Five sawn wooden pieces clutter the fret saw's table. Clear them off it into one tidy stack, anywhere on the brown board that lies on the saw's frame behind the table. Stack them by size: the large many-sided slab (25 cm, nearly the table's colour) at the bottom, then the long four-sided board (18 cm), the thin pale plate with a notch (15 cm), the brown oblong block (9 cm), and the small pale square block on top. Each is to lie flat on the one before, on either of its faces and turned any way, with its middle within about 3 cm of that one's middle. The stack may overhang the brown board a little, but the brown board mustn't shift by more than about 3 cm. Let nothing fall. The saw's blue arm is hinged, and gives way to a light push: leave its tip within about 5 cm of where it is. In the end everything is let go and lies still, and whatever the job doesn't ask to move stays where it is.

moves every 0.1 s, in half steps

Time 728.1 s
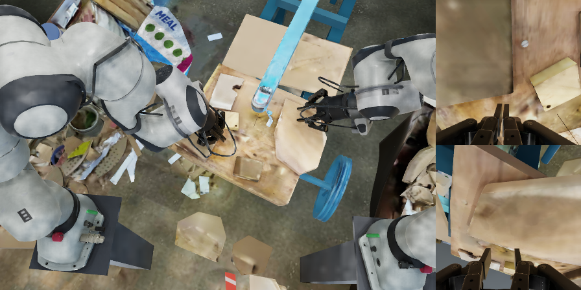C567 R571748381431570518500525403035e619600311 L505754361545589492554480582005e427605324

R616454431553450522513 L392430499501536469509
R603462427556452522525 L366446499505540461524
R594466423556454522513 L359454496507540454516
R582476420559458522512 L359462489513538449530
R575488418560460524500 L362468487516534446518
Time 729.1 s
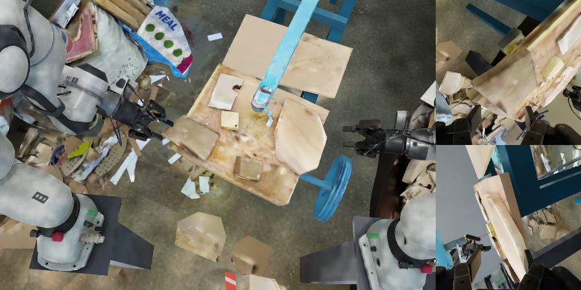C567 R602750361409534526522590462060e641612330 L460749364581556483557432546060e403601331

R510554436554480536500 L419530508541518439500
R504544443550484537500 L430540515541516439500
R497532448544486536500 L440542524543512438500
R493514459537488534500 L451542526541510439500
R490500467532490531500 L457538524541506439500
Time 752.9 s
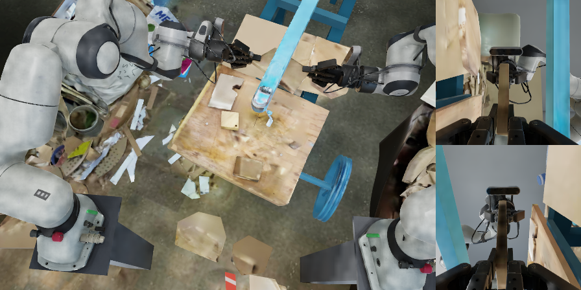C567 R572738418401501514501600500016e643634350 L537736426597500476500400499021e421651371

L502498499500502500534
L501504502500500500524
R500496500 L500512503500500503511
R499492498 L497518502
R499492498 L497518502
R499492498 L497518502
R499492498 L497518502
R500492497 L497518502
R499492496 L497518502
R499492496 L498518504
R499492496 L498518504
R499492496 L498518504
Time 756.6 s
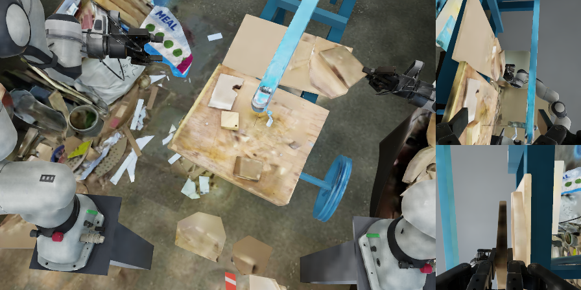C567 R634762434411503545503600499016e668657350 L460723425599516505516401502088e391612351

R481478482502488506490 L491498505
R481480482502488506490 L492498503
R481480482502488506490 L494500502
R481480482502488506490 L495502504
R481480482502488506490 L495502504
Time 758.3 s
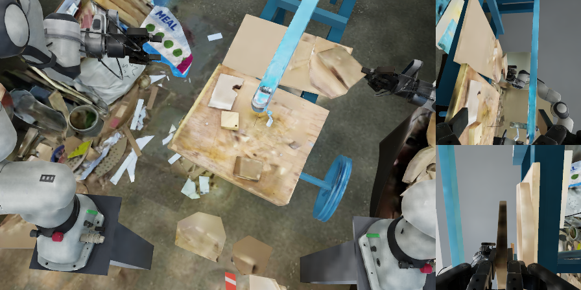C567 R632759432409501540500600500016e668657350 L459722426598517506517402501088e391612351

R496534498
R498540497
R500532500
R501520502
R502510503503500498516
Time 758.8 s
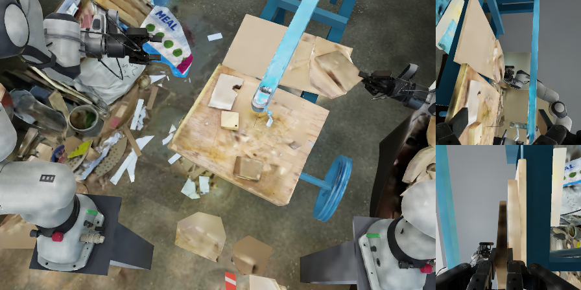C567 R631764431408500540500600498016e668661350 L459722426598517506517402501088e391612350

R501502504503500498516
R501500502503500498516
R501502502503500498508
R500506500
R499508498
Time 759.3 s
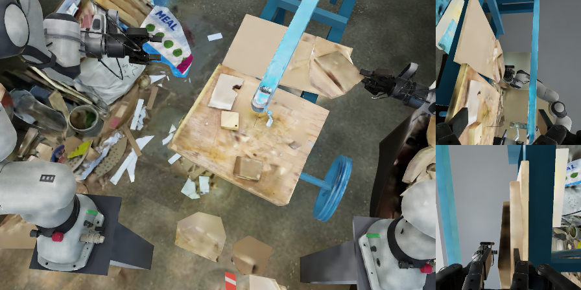C567 R631763431408500540500600499032e668661350 L459722426598517506517402501088e391612350

R500508497
R500508497
R500508497
R500508497
R500508497
R521508491
R542508482
R548506480491502502500
R549504482482504506500
R533500487457504516500
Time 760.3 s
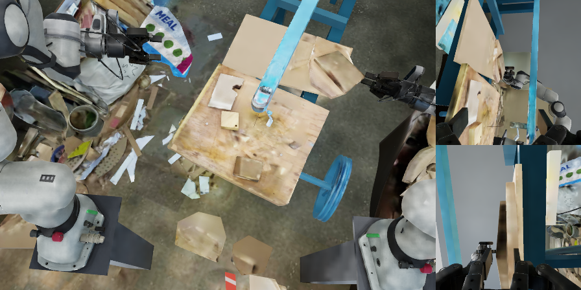C567 R637765429409502540499600494032e671661349 L459722426598517506517402501088e391612350

R518500491435504524500
R505500491415506531500
R501498489400506535500
R503498488395506535500
R504496489394508530500
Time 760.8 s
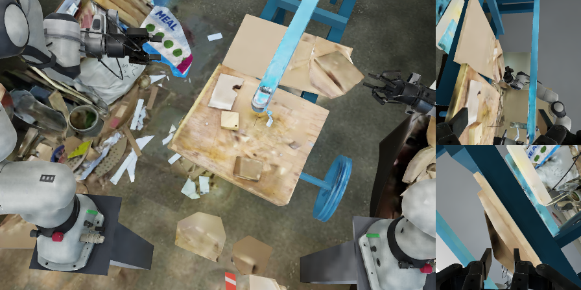C567 R639766428409503541478580444032e671661349 L459722426598517506517402501088e391612350

R504494489401506527500
R503492488407506525500
R500492487416506520500
R499494486422506518500
R499494486431504516500
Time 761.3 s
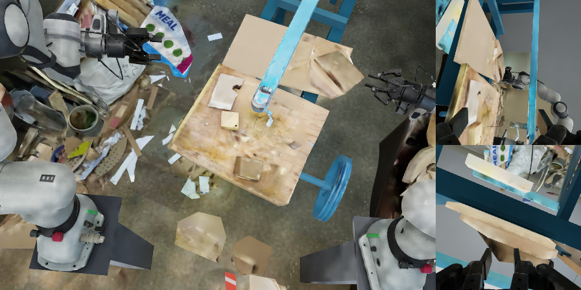C567 R640766427408509539466534413032e670657349 L459722426598517506517402501088e391612350

R499494486440504514500
R501496489447504511500
R501496489455504508500
R501496489465504505500
R501494492471502502500
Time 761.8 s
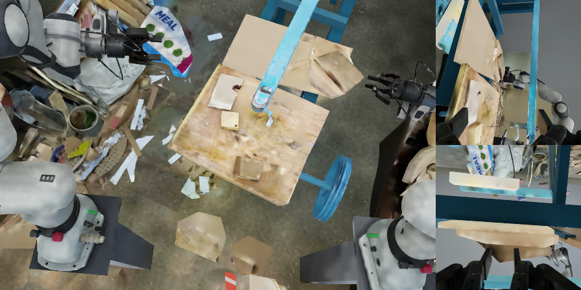C567 R640767426408511537463507407032e669656349 L459722426598517506517402501088e391612350

R486494498480502501500
R471492505486502498500
R457494511489502496500
R450492517492502496500
R446490522492504496500
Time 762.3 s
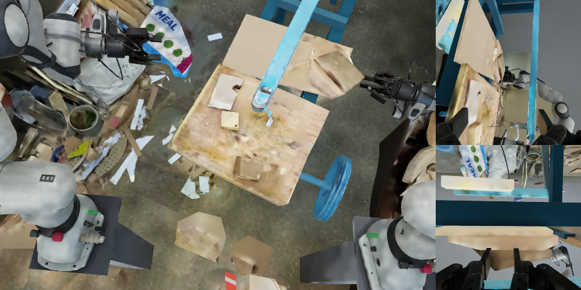C567 R634768427407512534466502406032e667656350 L459722426598517506517402501088e391612350

R449488525493506498500
R450486527494510499500
R451486528494510499500
R457486526494512499500
R464486526494512499500
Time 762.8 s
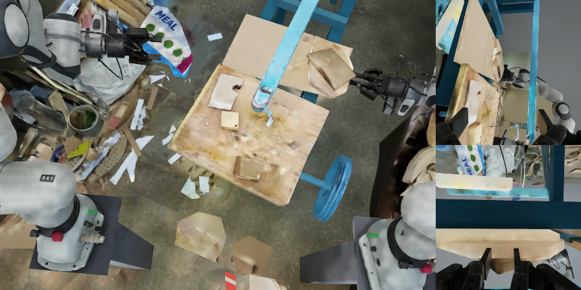C567 R625768430407513533467502406032e663655352 L459722426598517506517402501088e391612350

R473486521494512499500
R480488516494510499500
R486490514494510499500
R489490511494510499500
R489490511494510499500
R489490511494510499500
R489490511494510499500
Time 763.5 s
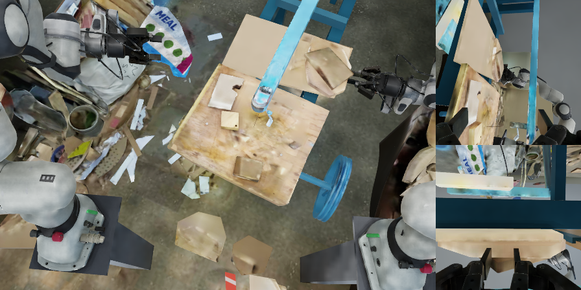C567 R624767431407513534466502406032e663655352 L459722426598517506517402501088e391612350

R489490511494510499500
R489490509494508499500
R492490506497506500500
R497492505
R502494503
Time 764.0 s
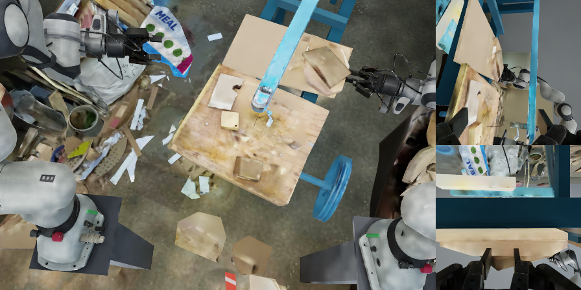C567 R622767432408514537463500407032e661652352 L459722426598517506517402501088e391612350

R502496503
R505496503
R505496503
R505496503
R505496503
R505496503
R505496503
R505496503
R504496502
R504496502
R503496500
R503496500
R503496500
R503496500
R503496500
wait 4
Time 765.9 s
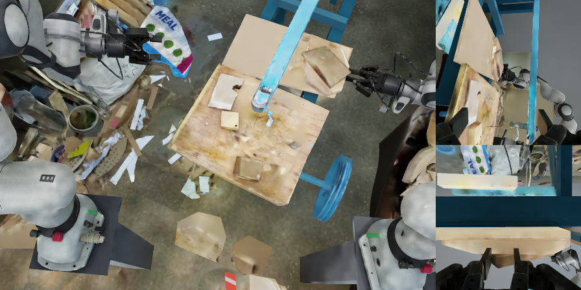C567 R622766433408514538462500408032e661651352 L459722426598517506517402501088e391612350

hold
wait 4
R521494488500498500529
R542486479500498500529
R549454474499496498537
R546426471499492496524
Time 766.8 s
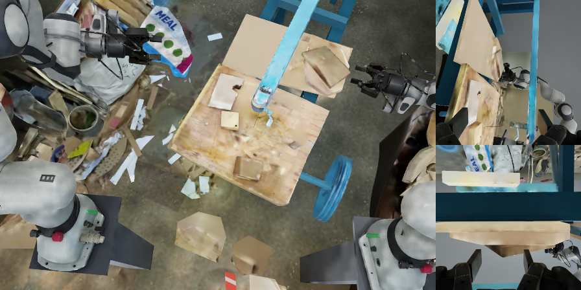C567 R626764433409512539460500408058e663651351 L459722426598517506517402501088e391612350

R506394472502478483512
R467372478505466473500
R422358482507454467500
R395356486509450463500
R378364487511450459505
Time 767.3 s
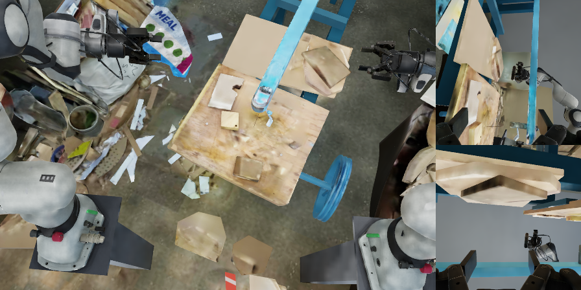C567 R619736431404520521481509402070e656631344 L459722426598517506517402501088e391612350

R375376487512452457506
R375386484514454456508
R378392484515456458500
R379398486516458459506
R378402487517460461500
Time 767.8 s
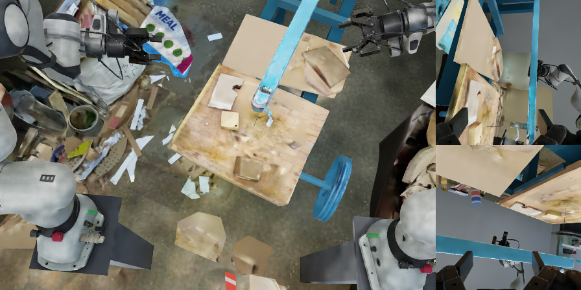C567 R593711429408540496513519403080e639614334 L459722426598517506517402501088e391612350

R373410491520460461506
R368416495522460460500
R359430499523460459505
R352442500525460457500
R345462500525462457500
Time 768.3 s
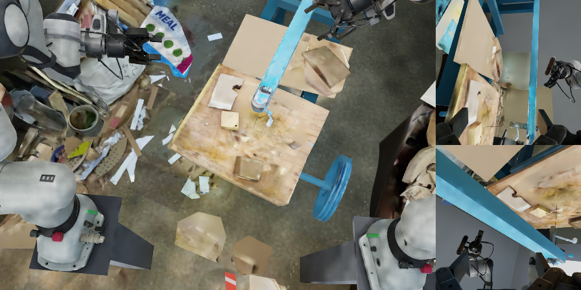C567 R564694424423560480542524412087e627607326 L459722426598517506517402501088e391612350

R339476500525462457500
R338500498526462459500
R336518499528462458500
R344554499527462460500
R346582499527462460500
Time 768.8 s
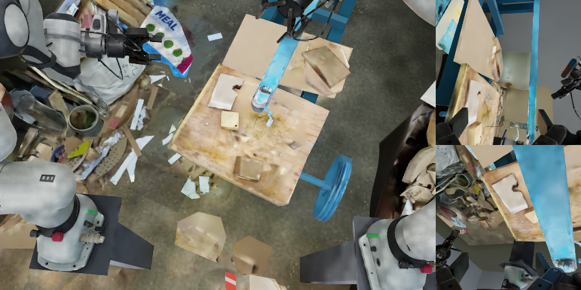C567 R532693416447580473568522430087e614608325 L459722426598517506517402501088e391612350

R361616498526464462500
R372636497526464462500
R391652492525466465500
R404658489524468466500
R429658485521470468500
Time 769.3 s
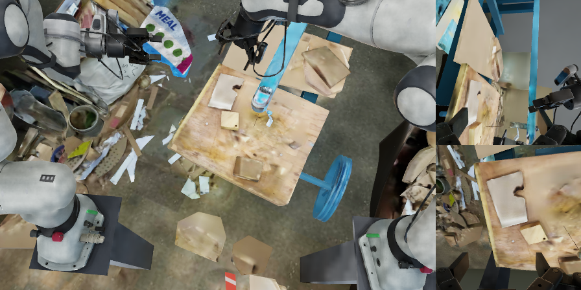C567 R511719406473593475586511450087e599618330 L459722426598517506517402501088e391612350

R448654485520472471500
R469644489519476475500
R484634492517478476500
R493618498517482479500
R497606500516484482500
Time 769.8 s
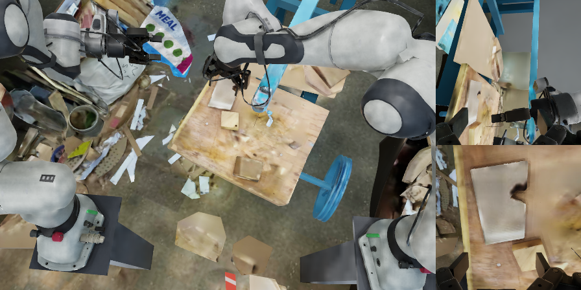C567 R506744399490597478593501463087e589627332 L459722426598517506517402501088e391612350

R497590505513488487500
R495580509511492491500
R494562515511494494500
R495550519509496495500
R496534521509496495500
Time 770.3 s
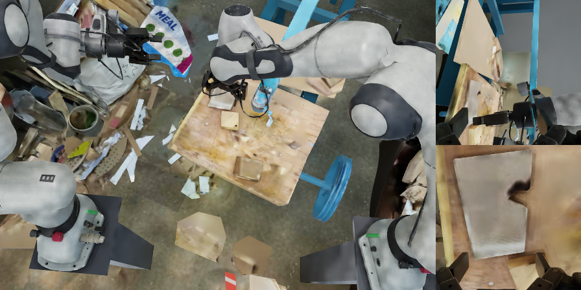C567 R506756396493598479594499465087e585631334 L459722426598517506517402501088e391612350

R495522522509496495500
R495514522510496497500
R493512523510496497500
R495512522510496497500
R495512519509496495500
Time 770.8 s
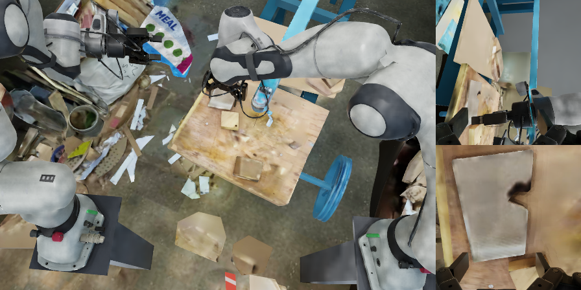C567 R506756396493598479594499465087e585632334 L459722426598517506517402501088e391612350

R495512519509496495500
R495512519509496495500
R495512519509496495500
R495512519509496495500
R494512518508496497500
R493510513
R494506512
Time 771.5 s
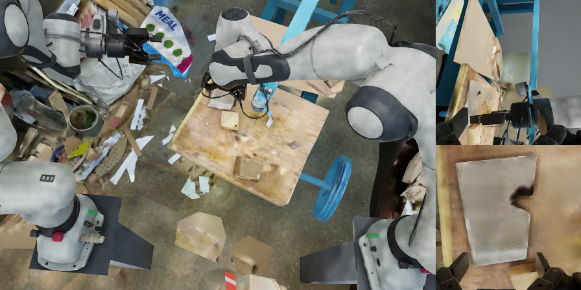C567 R506757397495598482594499466087e584633333 L459722426598517506517402501088e391612350

R496504511
R496502511
R496502511
R495502509
R496502508
R496502508
R496502508
R496502508
R496502508
R496502508
R496502508
R498502504
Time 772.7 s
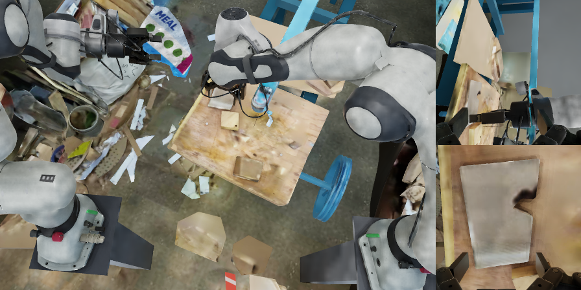C567 R505758399495598483594499467087e584633334 L459722426598517506517402501088e391612351

R500502503
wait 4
R500510500
R500522500
R497530500
R496534501
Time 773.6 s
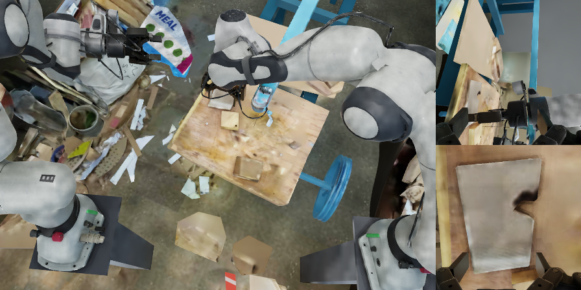C567 R506760399495598483594499467087e583635334 L459722426598517506517402501088e391612351

R495526504
R495514504
R495504504
R497498502
R497496502
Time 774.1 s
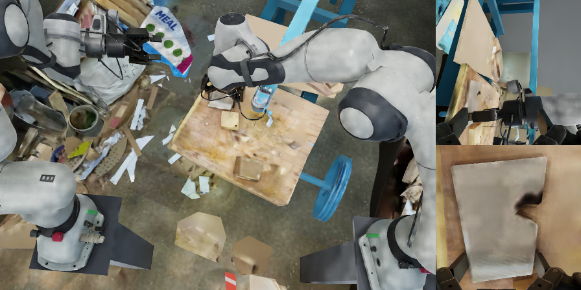C567 R505763399495598483594498466087e583637335 L459722426598517506517402501088e391612351

R497498500
hold
hold
R499500498501500502460
R500500500501500502460
R500500500500500500460
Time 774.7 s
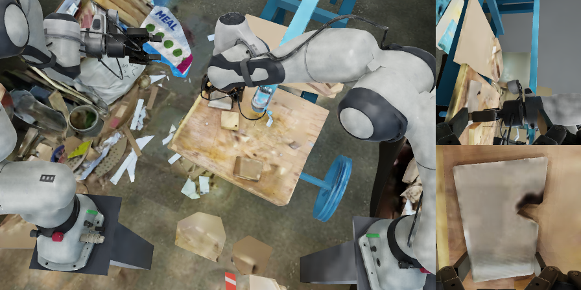C567 R505763399495598483594499466081e582637335 L459722426598517506517402501088e391612351

R502500499500500500460
R500500497500500500460
R500500497500500500460
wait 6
R502476503
R504454505
R506434508
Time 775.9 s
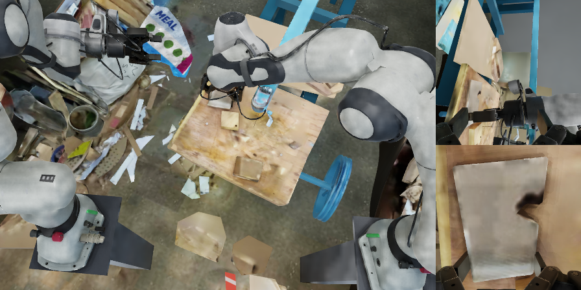C567 R505762399495598483594499466081e582637335 L459722426598517506517402501088e391612351

R508420507
R512422503
R513434500
R512454496
R512472493
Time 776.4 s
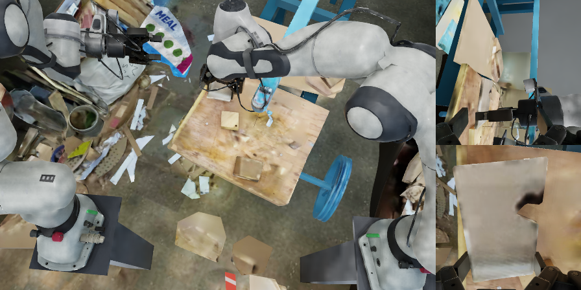C567 R504752402494599485594500466081e584632333 L459722426598517506517402501088e391612351

R512482493
R512486493
R512486493
R512486493
R512486493
R511486494
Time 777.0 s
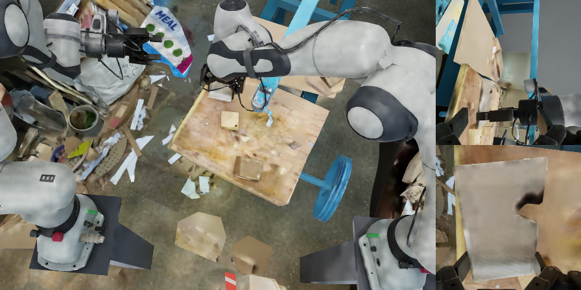C567 R505752401495599484594499466081e584632333 L459722426598517506517402501088e391612351

R508486497
R505490496
R501496494
R501500494
R499502493
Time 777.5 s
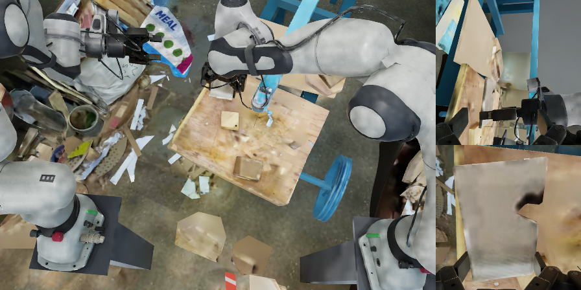C567 R506750401495598483594499466081e585631333 L459722426598517506517402501088e391612351

R499502493
R499502493
R499502493
R498502494
R499502496
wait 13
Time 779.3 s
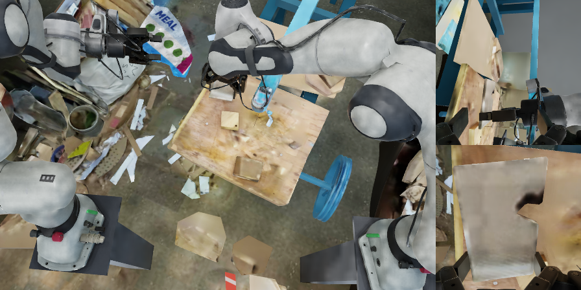C567 R506750401495598483594499466081e585631333 L459722426598517506517402501088e391612351

R500478510
R503454520502502503490
R510408538504504505490
R517370550503506508490
R533342555502508506490
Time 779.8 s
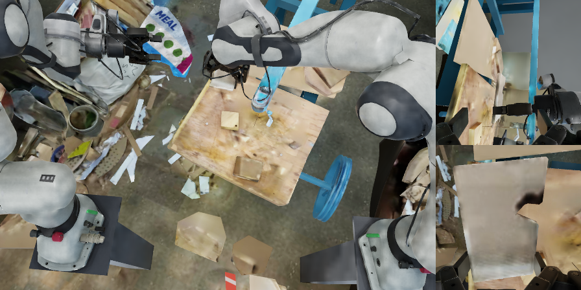C567 R507738407492599487593503464081e589626332 L459722426598517506517402501088e391612351

R545330556501508507490
R561332551499510508490
R572340545499510508490
R591356535496512508490
R606370528493512508490
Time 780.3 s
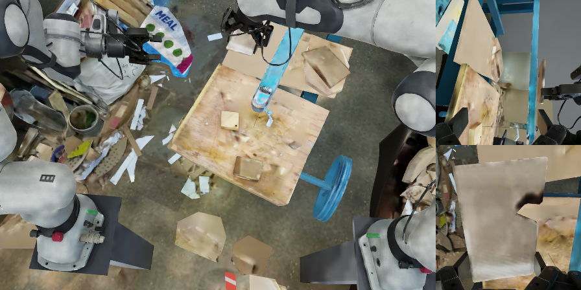C567 R522707418488599491590507457081e600615327 L459722426598517506517402501088e391612351

R629398518492512506490
R647422511491514507490
R661452500489514506490
R667474492488516507490
R668496487488516507490
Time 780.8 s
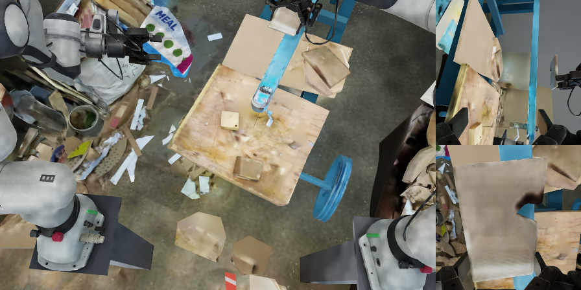C567 R553694424487599490586507449081e612606321 L459722426598517506517402501088e391612351

R668510484489516506490
R661530485489516506490
R654546488489518506490
R636576497491518505490
R619600508494518505490
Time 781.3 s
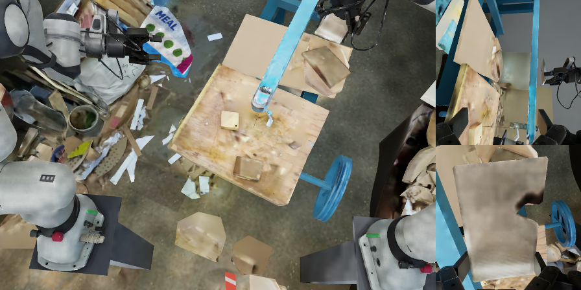C567 R587703422487598486579502439081e620603318 L459722426598517506517402501088e391612351

R590628518495516504490
R569648529495514504490
R541666542496512501490
R521676552497510500490
R493668562500508500490
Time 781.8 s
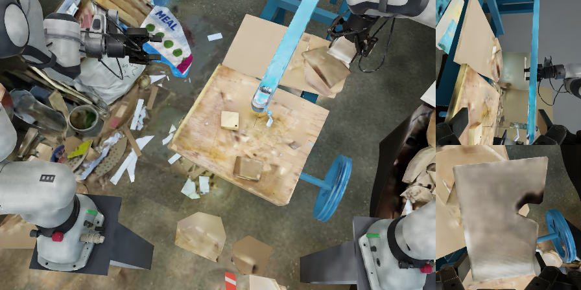C567 R602731424489598485574498433081e621608327 L459722426598517506517402501088e391612351

R472656568500506500490
R458632569
R449612568503504500490
R455592559
R465580546
